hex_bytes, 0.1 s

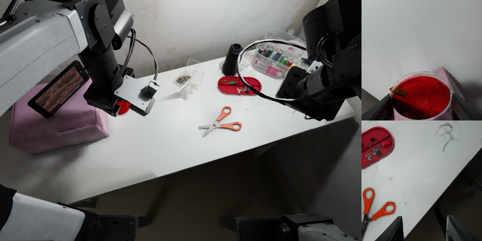R 248 381 225, 21 91 35, 86 0 -52, 40. L -162 421 244, -8 100 0, -33 -3 -94, 53. Camera 569, -2 91 42, 100 2 0

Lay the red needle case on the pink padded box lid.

80080080080080080093979F82B8048097F57D5817
